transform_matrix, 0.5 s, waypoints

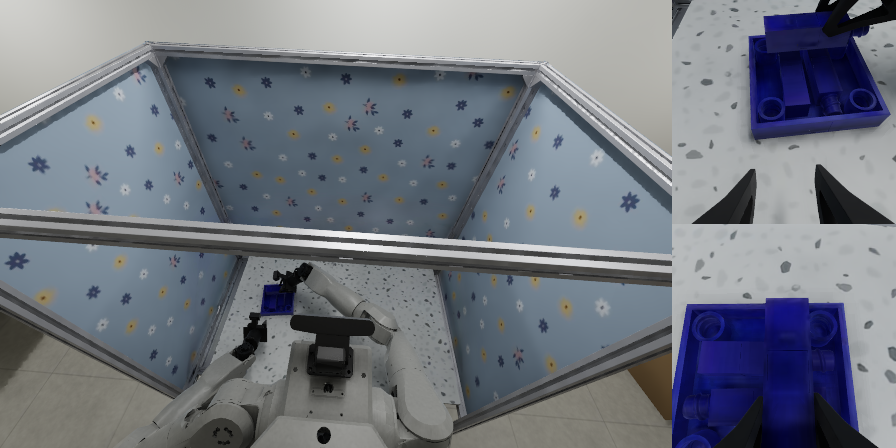R 584 294 92, -9 68 -73, 99 12 -1, 30. L 396 344 106, 83 1 -56, 2 -100 0, 36. Camera -77 -6 1347, 67 3 -74, 7 -100 2
right matrix: -0.088 0.992 -0.088 0.584 0.727 0.125 0.675 0.294 0.681 -0.005 -0.732 0.092; gripper: 0.030
left matrix: 0.556 0.016 0.831 0.396 0.010 -1.000 0.012 0.344 0.831 0.001 -0.556 0.106; gripper: 0.036

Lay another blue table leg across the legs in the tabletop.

right matrix: -0.095 0.991 -0.093 0.582 0.720 0.133 0.682 0.296 0.688 -0.002 -0.726 0.085; gripper: 0.015
left matrix: 0.553 0.012 0.833 0.397 0.009 -1.000 0.009 0.343 0.833 0.003 -0.553 0.108
